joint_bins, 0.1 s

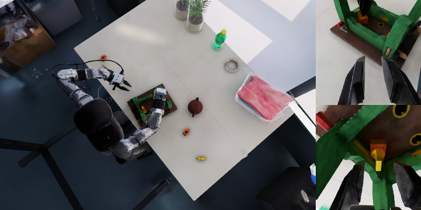R joints -90 -13 62 49 -95 -82 8, 332 -3 63, 13 11 -99, -67 74 0, 40. L joints 24 85 1 -24 -55 1 -37, 219 147 101, 43 -76 -49, -87 -50 0, 23. Camera 107 -282 1257, 15 21 -97, 79 -61 -1

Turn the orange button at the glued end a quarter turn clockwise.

128 129 128 129 128 128 128 128 128 128 128 128 128 128 128 72
